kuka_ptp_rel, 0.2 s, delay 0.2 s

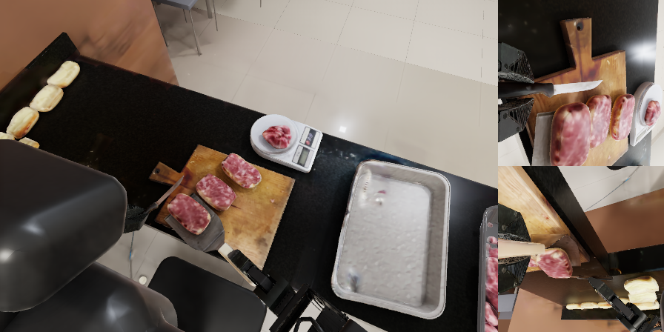R joints 79 -55 -43 -144 55 -39 5, 172 -137 133, 29 80 -53, 18 50 85, 15. L joints 83 48 13 -159 41 18 16, 186 142 72, 63 -42 -65, -36 -90 24, 20. Camera 98 -213 775, 42 18 -89, 38 -92 -1

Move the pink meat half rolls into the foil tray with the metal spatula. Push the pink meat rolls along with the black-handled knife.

R: PTP_REL {A1 0.20, A2 0.41, A3 -0.45, A4 -0.15, A5 -0.16, A6 -0.33, A7 -0.04}
R: GRIP(0.0)
L: PTP_REL {A1 0.38, A2 1.23, A3 0.16, A4 0.24, A5 0.57, A6 -1.09, A7 1.04}
L: GRIP(0.0)
